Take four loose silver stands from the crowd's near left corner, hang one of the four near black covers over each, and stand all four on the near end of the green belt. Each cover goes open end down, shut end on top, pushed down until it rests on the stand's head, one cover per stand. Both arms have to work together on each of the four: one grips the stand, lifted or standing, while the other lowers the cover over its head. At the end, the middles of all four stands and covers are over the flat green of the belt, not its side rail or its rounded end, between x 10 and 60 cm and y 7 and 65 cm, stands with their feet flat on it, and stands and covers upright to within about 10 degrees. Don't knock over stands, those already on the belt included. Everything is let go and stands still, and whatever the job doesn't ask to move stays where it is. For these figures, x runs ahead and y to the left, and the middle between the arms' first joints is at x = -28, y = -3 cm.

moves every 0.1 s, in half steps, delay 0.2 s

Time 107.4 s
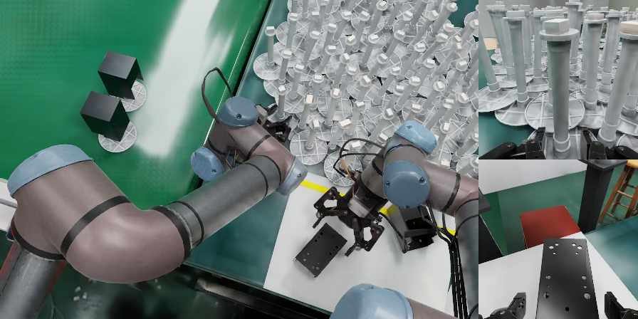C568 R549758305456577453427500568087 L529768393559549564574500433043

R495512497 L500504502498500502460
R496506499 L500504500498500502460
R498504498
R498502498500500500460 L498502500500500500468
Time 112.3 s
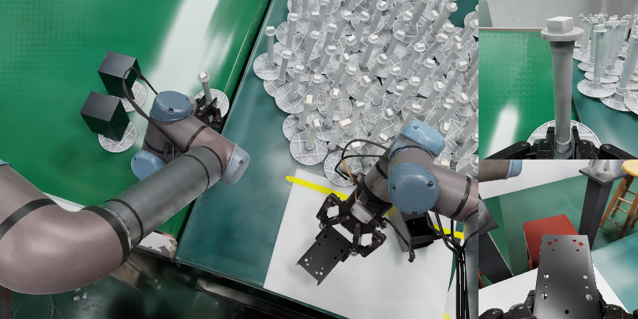C568 R547746299456577453427500568063 L480760400535550579591500459021

L440500507500488500490
L470500504500494500490
L486500502
L492500501
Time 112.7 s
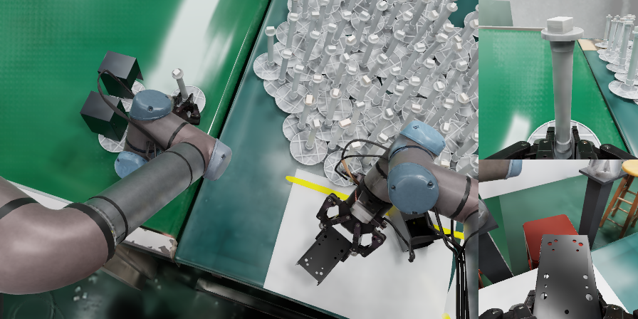C568 R547746299456577453427500568063 L466760402527550582595500469021

hold
hold
hold
hold
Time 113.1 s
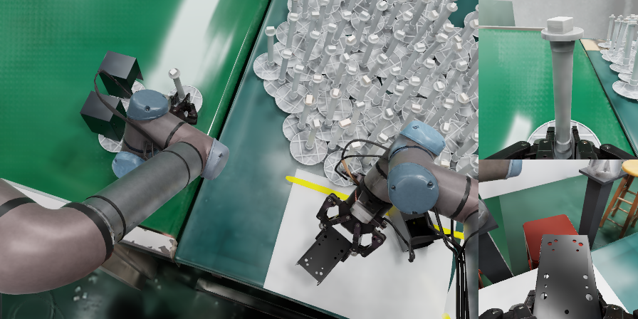C568 R547746299456577453427500568063 L465760402526550582595500470021

hold
R499500506504500501490
R496500527510494502490
R489500560523486507490
R478496600538474511490
R465492645555462516490
R448484684570450520490
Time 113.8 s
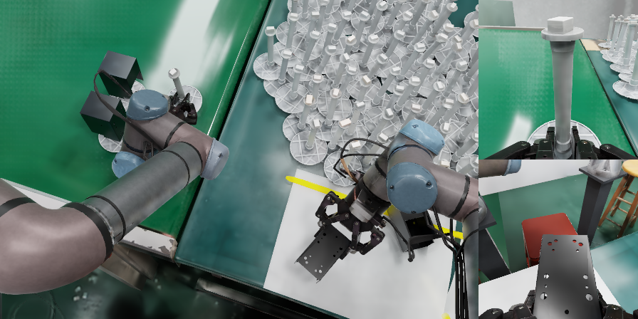C568 R546746302456578455425497566063 L464760402526550582595500470021

R429472717584440522490
R405456745595428524490
R420460694576442519490
R399446705584434520490
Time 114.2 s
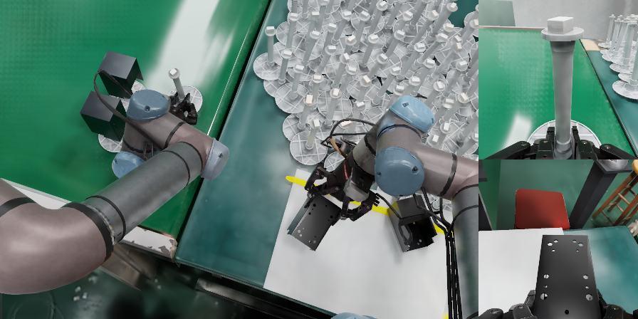C568 R541745322457585469415475547063 L465760402526550582595500470021

R378430712590426521490
R398440669573440515490
R371422683583430516490
R346404687593422516490
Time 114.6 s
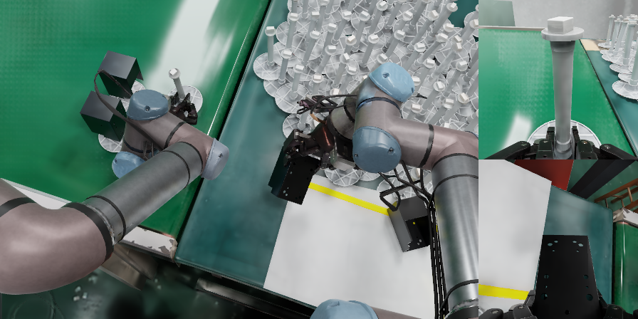C568 R529739347456589488410457510063 L465760402526550582595500470021

R372420648575436513490
R345402654585428514490
R326386647591422513490
R357406614574438509490
